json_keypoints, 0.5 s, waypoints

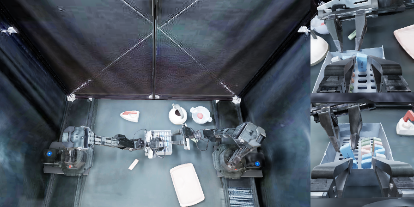R 113 -106 90, -4 93 -38, 100 4 -2, 32. L 79 -68 93, 14 -88 -45, -98 -7 -17, 20. Camera -211 -2 1252, 44 0 -90, 1 -100 1
{"right": {"points": [118.6, -216.9, 135.5, 87.5, -106.9, 90.8, 139.2, -104.8, 89.9]}, "left": {"points": [62.0, 37.7, 147.6, 59.0, -69.3, 89.9, 98.2, -66.6, 96.7]}}

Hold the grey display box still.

{"right": {"points": [117.5, -218.4, 131.2, 86.3, -109.6, 83.3, 138.8, -107.5, 82.8]}, "left": {"points": [62.0, 38.0, 139.7, 68.6, -67.9, 82.8, 88.3, -66.5, 86.0]}}
